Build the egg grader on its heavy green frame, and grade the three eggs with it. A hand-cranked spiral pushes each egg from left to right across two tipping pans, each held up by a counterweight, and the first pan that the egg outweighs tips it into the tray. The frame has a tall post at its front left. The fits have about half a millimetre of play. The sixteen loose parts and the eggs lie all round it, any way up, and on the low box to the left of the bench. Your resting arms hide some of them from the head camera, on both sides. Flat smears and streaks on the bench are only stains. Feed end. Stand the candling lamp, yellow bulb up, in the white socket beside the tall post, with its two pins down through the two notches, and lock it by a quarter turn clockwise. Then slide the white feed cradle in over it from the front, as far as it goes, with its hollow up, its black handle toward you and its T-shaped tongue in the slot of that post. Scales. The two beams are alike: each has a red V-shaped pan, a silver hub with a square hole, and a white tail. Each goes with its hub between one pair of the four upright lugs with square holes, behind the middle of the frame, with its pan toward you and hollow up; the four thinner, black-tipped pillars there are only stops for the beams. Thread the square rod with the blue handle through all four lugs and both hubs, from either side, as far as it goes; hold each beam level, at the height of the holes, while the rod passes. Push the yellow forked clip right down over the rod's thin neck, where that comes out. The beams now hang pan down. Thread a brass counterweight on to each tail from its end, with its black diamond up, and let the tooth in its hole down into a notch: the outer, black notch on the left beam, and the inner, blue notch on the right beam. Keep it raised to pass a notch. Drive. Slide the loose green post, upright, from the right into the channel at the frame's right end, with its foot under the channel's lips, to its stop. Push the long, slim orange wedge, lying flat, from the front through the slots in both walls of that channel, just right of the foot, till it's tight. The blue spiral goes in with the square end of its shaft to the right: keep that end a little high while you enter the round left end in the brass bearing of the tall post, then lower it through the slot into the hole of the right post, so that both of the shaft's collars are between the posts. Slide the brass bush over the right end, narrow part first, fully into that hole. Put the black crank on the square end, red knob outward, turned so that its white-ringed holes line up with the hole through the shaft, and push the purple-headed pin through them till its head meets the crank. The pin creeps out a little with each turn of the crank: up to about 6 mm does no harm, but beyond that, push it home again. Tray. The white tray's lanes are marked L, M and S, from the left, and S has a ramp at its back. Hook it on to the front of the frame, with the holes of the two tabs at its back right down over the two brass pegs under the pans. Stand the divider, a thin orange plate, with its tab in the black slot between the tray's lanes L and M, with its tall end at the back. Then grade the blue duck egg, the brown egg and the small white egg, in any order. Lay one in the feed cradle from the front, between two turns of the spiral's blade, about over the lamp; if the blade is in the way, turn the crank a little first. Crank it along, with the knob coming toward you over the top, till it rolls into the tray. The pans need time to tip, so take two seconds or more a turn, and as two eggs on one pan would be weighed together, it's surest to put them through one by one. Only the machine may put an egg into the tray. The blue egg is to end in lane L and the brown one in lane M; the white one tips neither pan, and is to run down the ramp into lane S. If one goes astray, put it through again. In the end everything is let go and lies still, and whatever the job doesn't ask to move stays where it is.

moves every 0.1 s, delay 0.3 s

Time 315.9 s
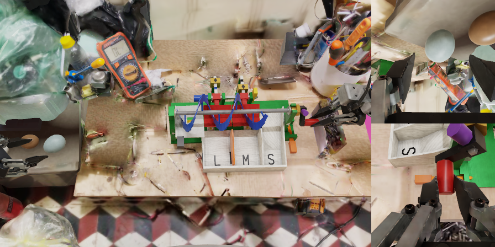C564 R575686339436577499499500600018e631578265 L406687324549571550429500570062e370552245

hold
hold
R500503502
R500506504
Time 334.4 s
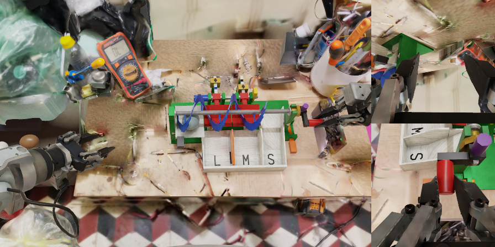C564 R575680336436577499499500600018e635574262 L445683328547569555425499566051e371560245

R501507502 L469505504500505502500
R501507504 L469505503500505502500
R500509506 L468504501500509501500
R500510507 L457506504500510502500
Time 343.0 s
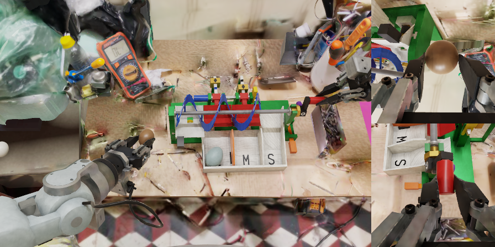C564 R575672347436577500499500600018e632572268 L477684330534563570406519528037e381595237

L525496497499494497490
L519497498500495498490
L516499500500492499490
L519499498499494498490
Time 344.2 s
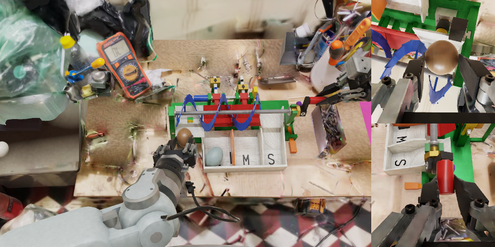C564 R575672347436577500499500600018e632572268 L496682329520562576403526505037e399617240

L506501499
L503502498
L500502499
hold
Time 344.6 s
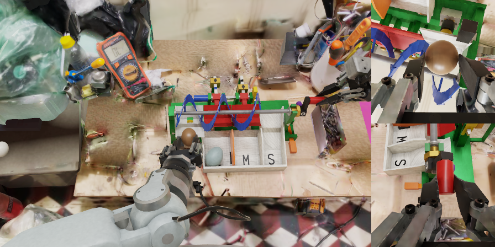C564 R575672347436577500499500600018e632572268 L499682329518562576403526501037e402619240

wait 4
L499501503
L499503505
L500502506
L500502506
L500501508500499499490
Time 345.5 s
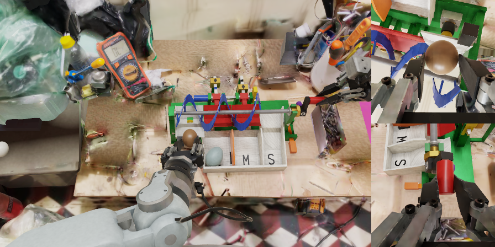C564 R575672347436577500499500600018e632572268 L499683329517562576403525501037e403620240

L500501507
L500501507
L500502507
L499501507
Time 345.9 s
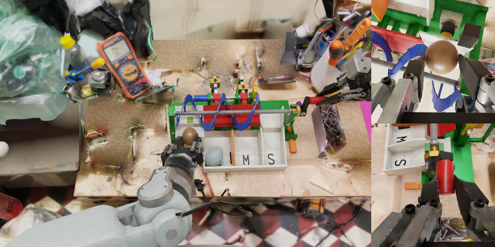C564 R575672347436577500499500600018e632572268 L499684331517562576403526500037e404620241

L499501507
L500502508
L500502507
L500501507
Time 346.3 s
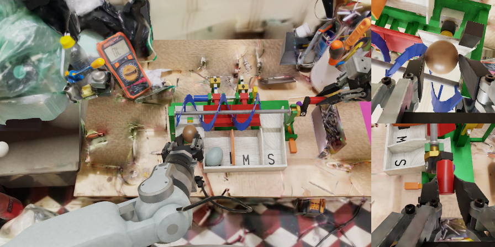C564 R575672347436577500499500600018e632572268 L499685333517562576403526500037e405621242

L500502507
L499501507
L499501507499501500490
L500501508
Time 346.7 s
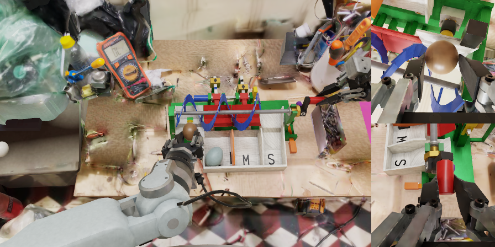C564 R575672347436577500499500600018e632572268 L499686335517562576404526500037e405621243

L498500508
L499501506
L500501507
L500500507
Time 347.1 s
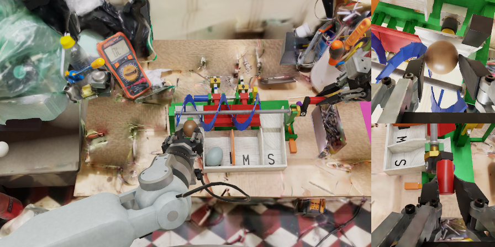C564 R575672347436577500499500600018e632572268 L499686338518563576403526501037e406621244

L499500505
L500500502
hold
hold
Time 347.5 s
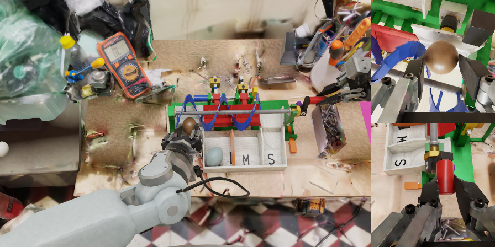C564 R575672347436577500499500600018e632572268 L499687339518563576403526501037e406621245

hold
hold
L500499501500500500514
L500499501500500500509
L500500500500500500507
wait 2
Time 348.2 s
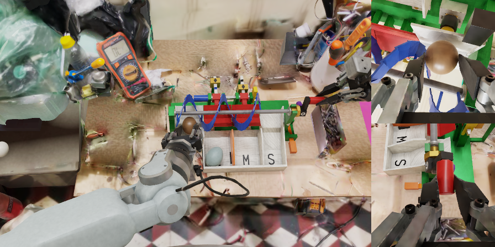C564 R575672347436577500499500600018e632572268 L499687340518563576403526501044e406621245

hold
hold
hold
hold
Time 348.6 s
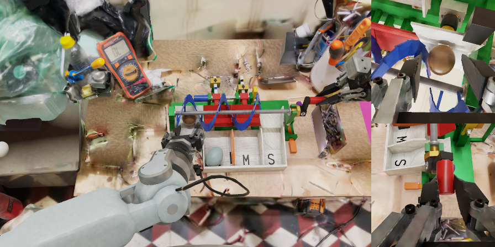C564 R575672347436577500499500600018e632572268 L499687340518563576403526501045e406620244

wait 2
L498491489
L495482478
L496476472
L497476471
L485484479501501500510
L472492486502502500510
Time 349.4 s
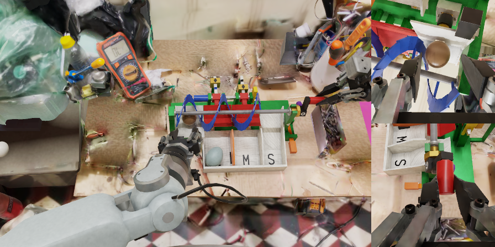C564 R575672347436577500499500600018e632572268 L497682333517563576403525500045e402618242

L474498492501501501508
R500500496 L475500495501501501500
R500500494 L471499498502502501500
R499500492 L461503497502502503500
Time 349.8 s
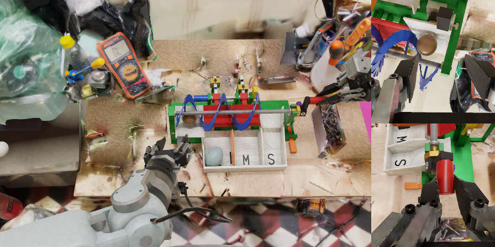C564 R575672347436577500499500600018e632572268 L488678327517562576403524502054e393611237

R499500494 L477501498
R499501492 L477501498501501501500
R500502489 L471501498502501501500
R500503486 L461504497502501503500
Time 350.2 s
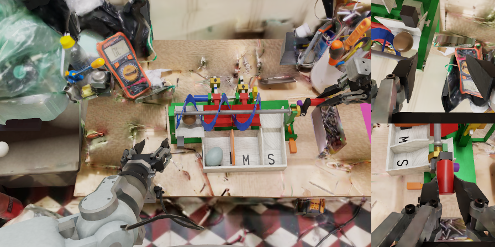C564 R575671345436577500499500600018e633571266 L476679326518561577403522505055e385602233

R500502491 L476503498
R499503494 L474503499501501502500
R500504495 L470502498501502501500
R500505493 L459505498501501503500
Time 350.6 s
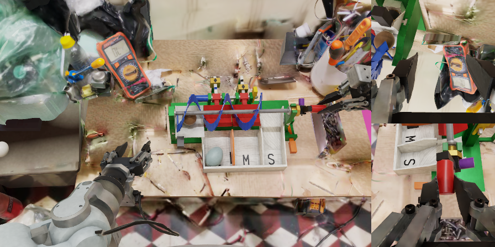C564 R575673340436577498498501600018e635571264 L465680325518560578402520507055e379594231

R500503496 L474503499
R500503498 L475504498501501502500
R500506498 L470503498502502501500
R500508497 L458506497502501503500
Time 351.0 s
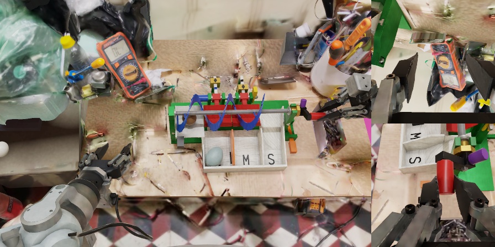C564 R575675338436577498499501600018e635571262 L454681324519559579402518510055e375585229

R500504499 L473504498
R500505501 L474504498501501502500
R500508501 L470503497501502502500
R500511501 L458507496501501503500
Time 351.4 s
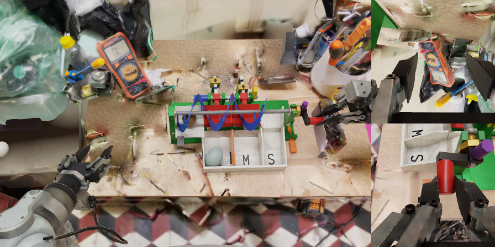C564 R575678336436577499499500600018e635572262 L442682323519557580402516512055e372578227

R501506501 L474505497
R501507503 L473505497500501502500
R501509504 L469504497501502502500
R501511505 L458506496502502504500
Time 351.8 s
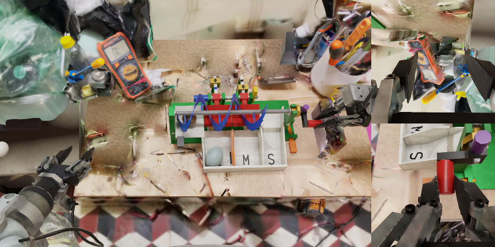C564 R575681336436577499499500600018e634574263 L431683323520556580402514515055e370572226

R501506503 L473505496
R501506505 L473505497
R501508507 L469504497501501501500e499494494
R501509509 L458505496502502503500e499493493
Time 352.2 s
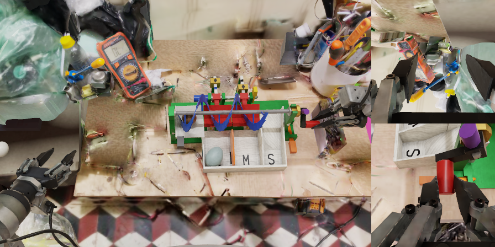C564 R575685338436577499499500600018e633576265 L419685322521555581402510518055e369568225

R501505505 L473503498
R501504507 L473502500501500503500
R501505511 L470502499501501502500
R501505511 L466503498501501503500
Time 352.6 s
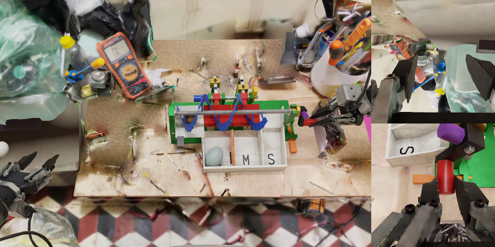C564 R575687341436577500499500600018e630578268 L408686320522554581402509520055e369566224

R501502513 L464504498502501503500
R501501516 L464504497502502502500
R502500513 L473504497
R502497513 L476504498
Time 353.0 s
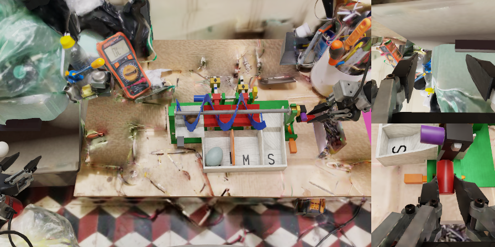C564 R575688344436577499499500600018e627579271 L398687320523552582403506523055e368565224

R501494516 L475503498501501501500
R501488518 L468504498501501503500
R501484518 L470503498501501503500
R501479515 L476502498e501508492
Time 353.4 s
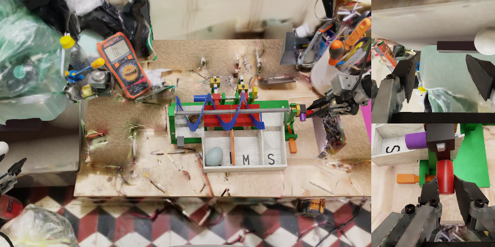C564 R575688348436577498498501600018e624580274 L388688319524552582403505525055e369565223

R500477513 L477502498501501501500e502509491
R500476507 L479502499501501501500
R499477501 L479502500501500502500
R499479495 L483501501
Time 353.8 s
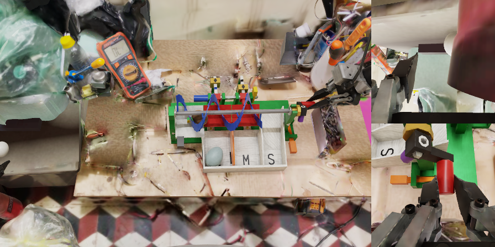C564 R575682353437577499499501600018e624578276 L379689318524551582404503527055e369567222

R499481491 L483500501500498502500
R499484487 L483500501500498503500
R499488484 L483500501500497503500
R499493482 L483500501500497503500
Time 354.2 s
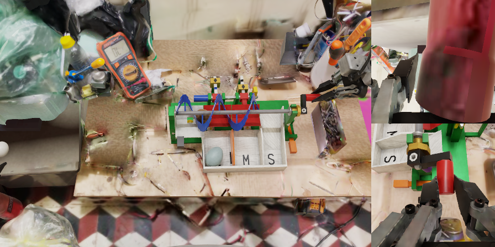C564 R575675351436577500500500600018e628574272 L378690318527550582405503530053e369569221

R499496481 L483500501500497502500e501502493
R499501480 L483500501500497502500e501503492
R499505480 L483500501500497503500
R500510483 L483500501500497503500
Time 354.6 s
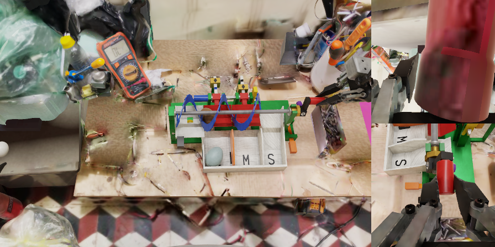C564 R575671345436577500499500600018e633571267 L378690318527550582405503530053e369570220

R499512487e503507492 L483500501500497503500
R500512492 L483500501499497502500
R500512496 L483500501499497502500
R500514500 L483500501499497503500e501502493
